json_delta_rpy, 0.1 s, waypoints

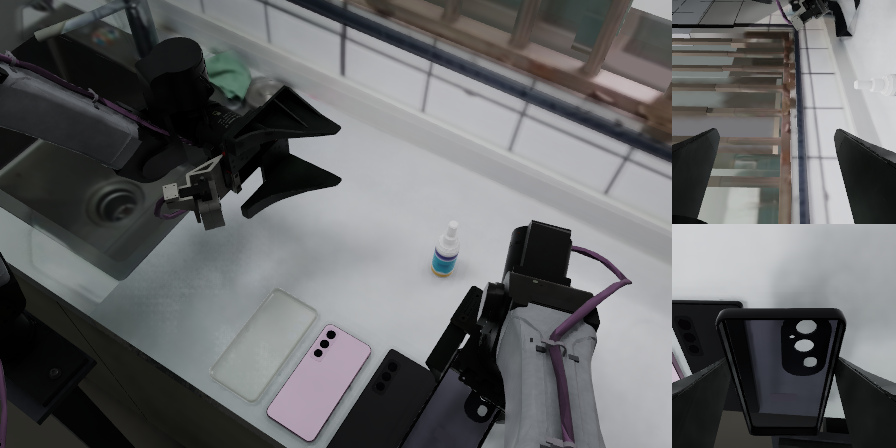R 244 -225 65, 22 9 -97, -3 -99 -10, 77. L 337 37 219, -2 -100 1, 0 -1 -100, 86. Camera -59 -235 769, 48 31 -82, 55 -84 0

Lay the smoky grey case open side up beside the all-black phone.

{"right": {"position": {"x": -9.4, "y": -10.1, "z": -20.9}, "rotation": {"roll": -3.5, "pitch": 2.4, "yaw": 0.9}, "grip": 0.41}, "left": {"rotation": {"roll": 0.0, "pitch": -0.1, "yaw": -0.1}, "grip": 1.00}}
